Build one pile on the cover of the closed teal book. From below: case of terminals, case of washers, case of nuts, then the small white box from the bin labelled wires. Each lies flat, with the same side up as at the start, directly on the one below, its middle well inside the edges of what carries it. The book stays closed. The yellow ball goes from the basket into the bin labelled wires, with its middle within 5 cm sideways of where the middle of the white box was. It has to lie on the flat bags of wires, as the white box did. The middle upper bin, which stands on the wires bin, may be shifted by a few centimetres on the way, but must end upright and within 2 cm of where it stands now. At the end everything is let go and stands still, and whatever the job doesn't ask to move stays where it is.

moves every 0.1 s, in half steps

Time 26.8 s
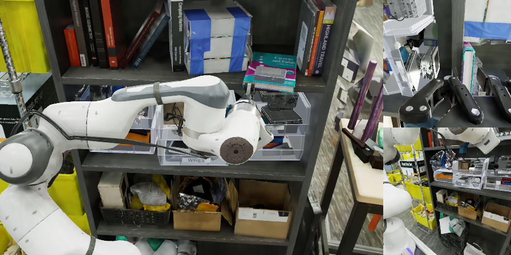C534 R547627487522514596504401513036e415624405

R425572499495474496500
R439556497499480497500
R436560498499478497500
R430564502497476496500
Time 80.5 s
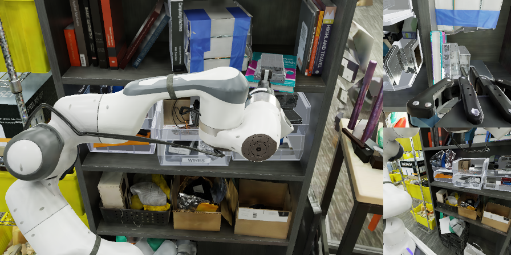C534 R555611480521505598506400504017e423620405

R412576497502502532540
R417580497502506537540
R431568495504506533540
R435568497505508536540
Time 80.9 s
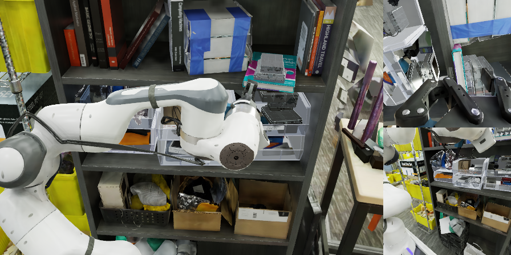C534 R545622481521510597523403505054e412625403

R435568497507508537538
R442558496508508535529
R439562497509508536519
R437566501509510537510
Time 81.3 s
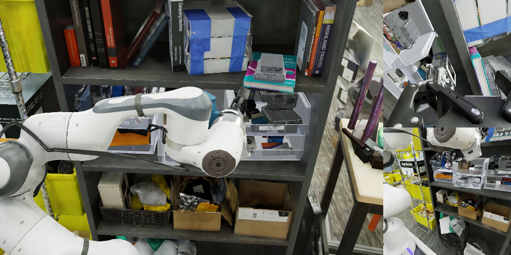C534 R537632482523514596540409504087e404629400

R443560499508508533500
R439566502508508535500
R437570503509508537500
R443566503508508535500
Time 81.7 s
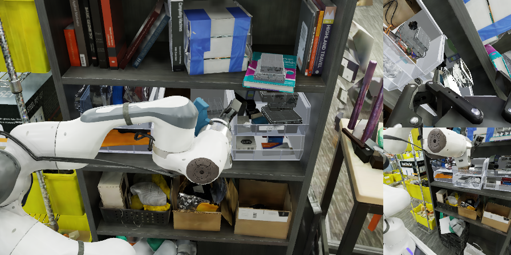C534 R529641483524517596556417501088e398633395

R440570504507508537500
R438572503508508539500
R444564502508508535500
R439568502507508537500
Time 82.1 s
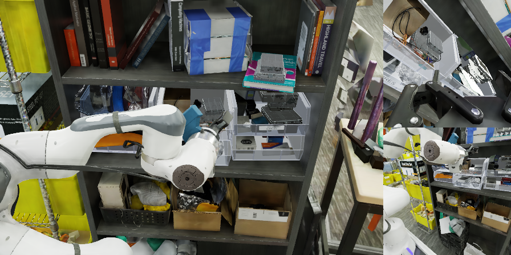C534 R522651484524521595570428498088e392635390

R437572503506508538500
R441566503508506535500
R438570503507506537500
R437574503508508539500
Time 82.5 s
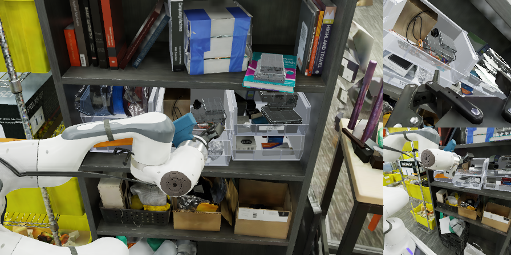C534 R514660486523524594581442495088e389637383

R444568502505508536500
R439572502506508538500
R437576503505506540500
R444570502505506536500e501482443
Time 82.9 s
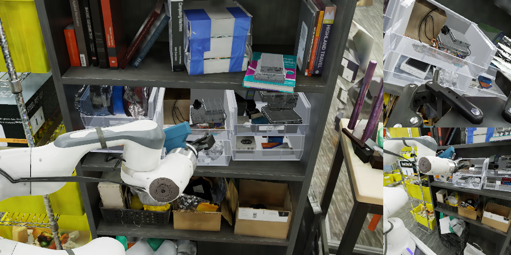C534 R507670487523527594590457491088e387638377

R441574503506506538500e508474442
R437580505504506542500
R442576505505506540500
R440582509503506539500
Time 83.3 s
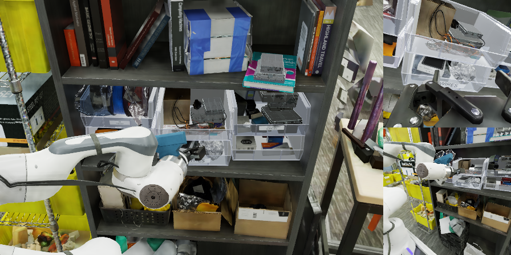C534 R500678488521529593595471487088e386637372

R440586513504506542500
R444582515503506539500e535452475
R451580532503504535500e543446503
R460576550502504532500
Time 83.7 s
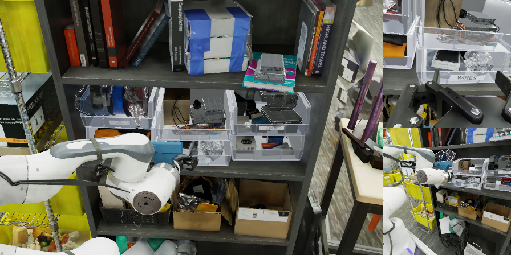C534 R493689491519531593598489484088e389633371

R467572564501504530500
R485558582501504521500
R501546589502502514500
R511534588500502509500
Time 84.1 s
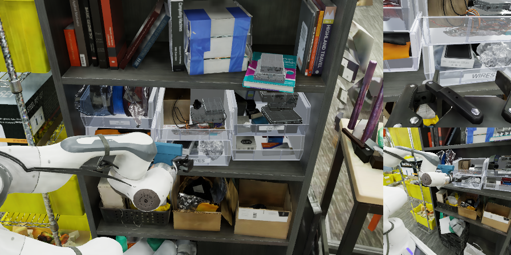C534 R490697501516533593599498483088e393630378

R511524570
R507518559
R502514550e529488541
R498514546e523492536
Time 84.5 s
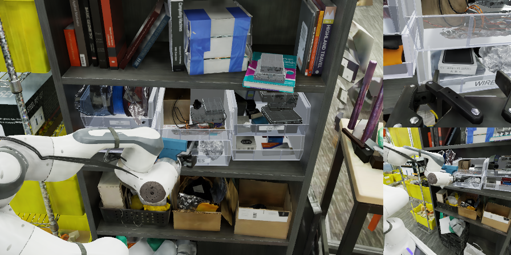C534 R492699509516534593599500483088e397629388

R497512539
R497510534
R497508530
R496508527
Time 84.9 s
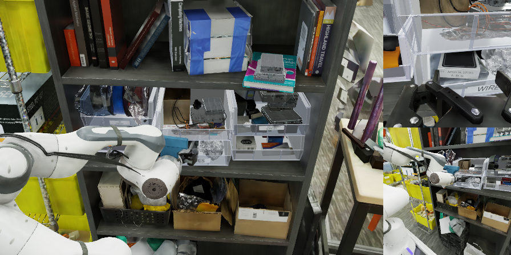C534 R493701513516534593599500483088e398630392

R496508527
R497508525
R497504521e505502513
R495502515e504500506
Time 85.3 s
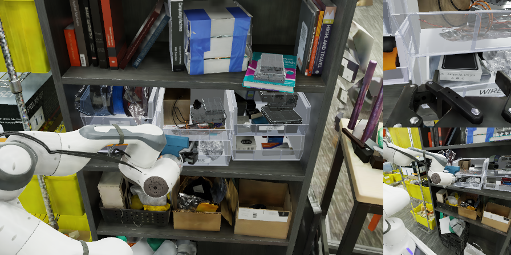C534 R493701516516534593599500483088e399630394

R493500510
R492500507
R490502506
R490502506
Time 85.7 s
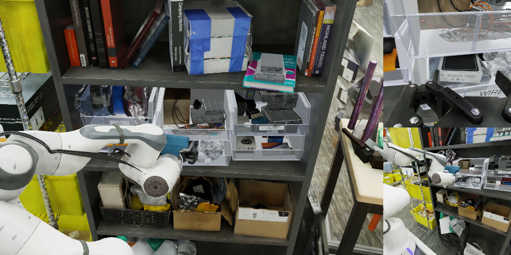C534 R493701516516534593599501483088e399630395

R493502505
R496500503
hold
hold
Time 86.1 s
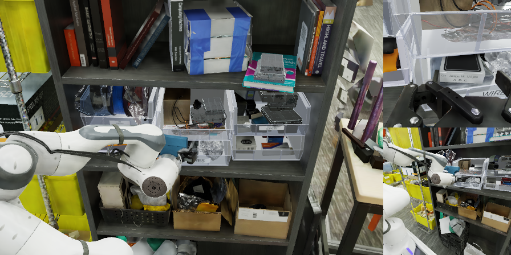C534 R493702517516533593599500483088e399631395

hold
hold
R498504508
R497510514497498501500
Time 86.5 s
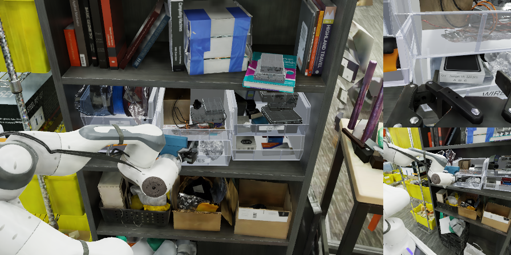C534 R492702517516533593599500483088e399631395

R498514521495496502500
R500516527495496502500
R505516527495496502500
R506514525495498502500
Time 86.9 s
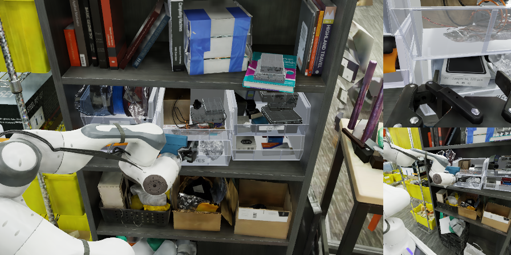C534 R492703521515534593599500484088e400631398

R507512523
R505510522
R506510521
R506510521
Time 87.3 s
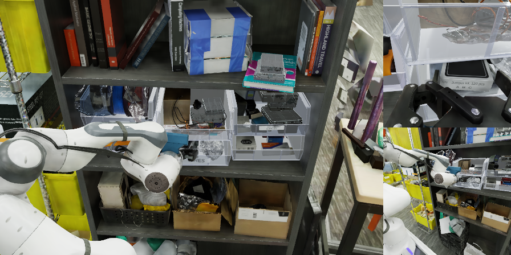C534 R493705524515534593599499484088e401632400

R506510516
R506510516
R506510514
R507508512e501514516
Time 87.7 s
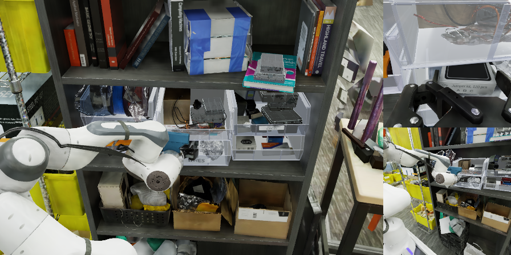C534 R494705526515534593599500484088e403632402

R505506509e498512513
R504506506
R501506503
R501506503
R501506503
R501506503
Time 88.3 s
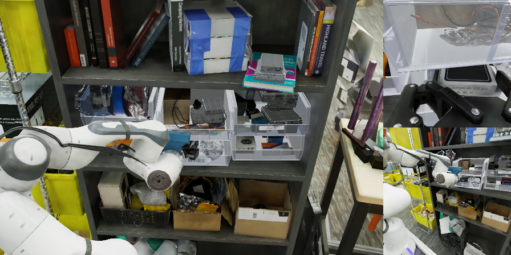C534 R494705527515534593599500484088e403633403

R501506503
R499506502
R499504502
R497504501
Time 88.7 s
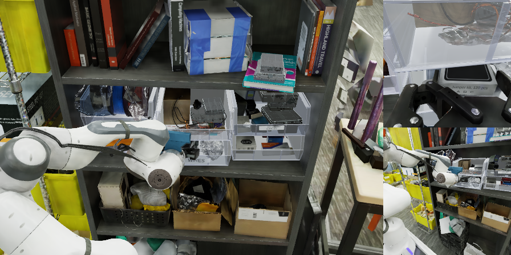C534 R495706527515536592599500484088e402634404

hold
hold
R496500503
R496500503
R495500502
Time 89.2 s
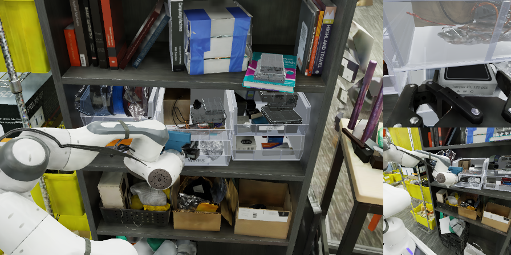C534 R495706527515536592599500484088e402634404

R495500502500498500460
R495500502500498500460
R496500503500498500460
R498500499500498500460
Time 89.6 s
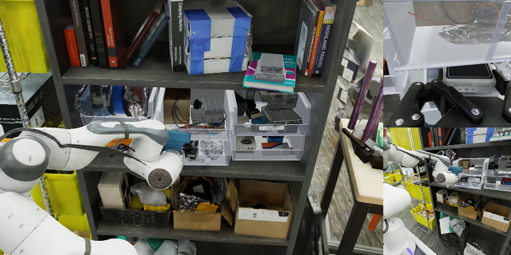C534 R494706527515536592599500484077e402634404

R498500499502498501460
R498500499502498501460
hold
hold
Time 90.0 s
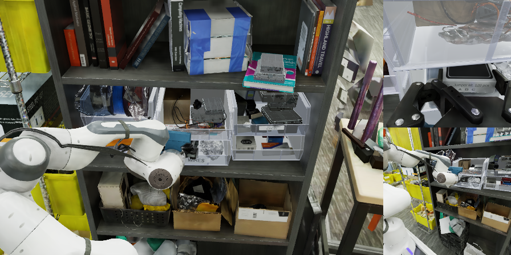C534 R494706527515536592599500485077e402634404

hold
hold
R498488495
R497476492
R495468478
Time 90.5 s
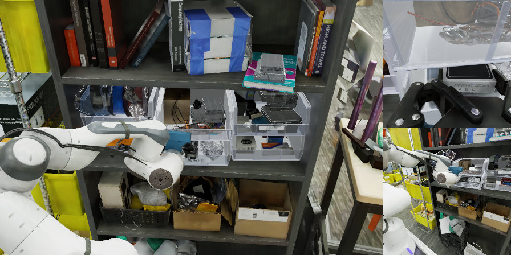C534 R494706527514536592599500485077e402634404

R492460461
R488460432
R487464407
R484474390
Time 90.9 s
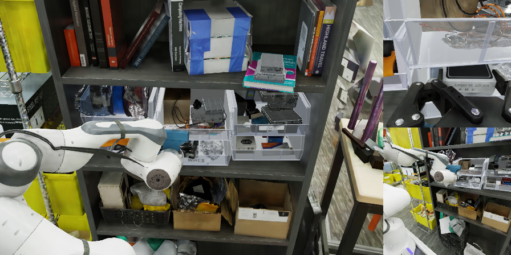C534 R493702522514536592599498486077e400632399

R483482383
R485490393
R486494396
R487494394
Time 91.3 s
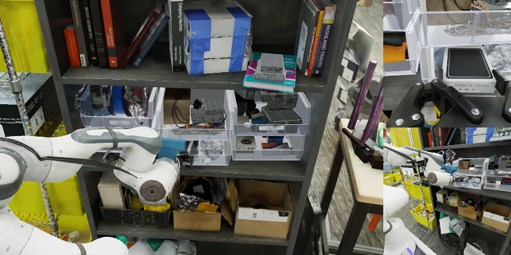C534 R490700506514536592599500485077e396629385

R489492390
R492490407
R494484406
R496478403
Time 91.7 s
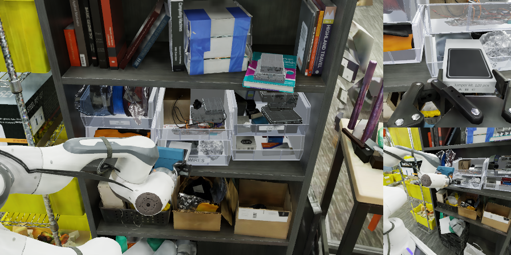C534 R489700494513536592599500486077e394628374

R499472393e474516388
R499474411e481514402
R519442416
R539412419
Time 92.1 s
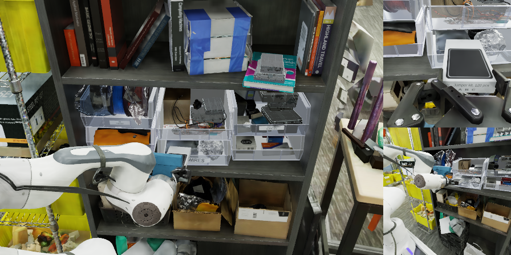C534 R489695483513537592599499487077e392628363

R564380431
R574364443504506502490e507496453
R578360453503506504490e514488471
R577360464503504504490
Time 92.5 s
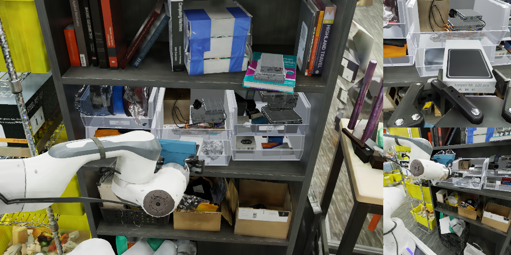C534 R500676475514537592599498485077e393628357

R578358471505504504490
R586356473505504504490
R593358474503504504490
R597358474502504505490
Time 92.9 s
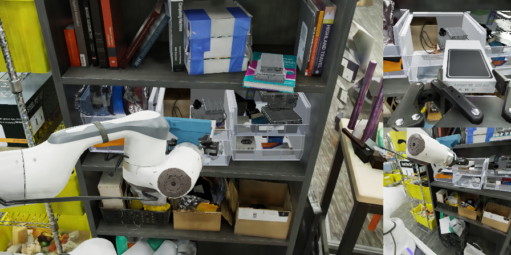C534 R510656471515536592599497485077e396625358

R601360476502504505490
R603358476504504506490
R604358477504504506490
R604358477504504506490
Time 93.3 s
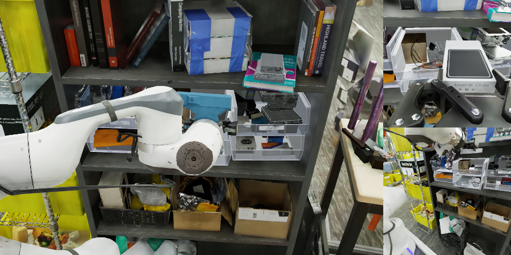C534 R522635467516536592599497484077e401620362

R604358477502502505490
R604356477501502507490
R606356478501502507490e596442536
R609354477504502506490e603444535
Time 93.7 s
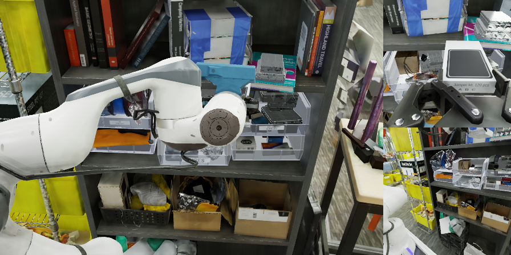C534 R532618464517536592599497483077e410614366

R613356486502502505490
R616358494
R608388521
R598416545504500506490
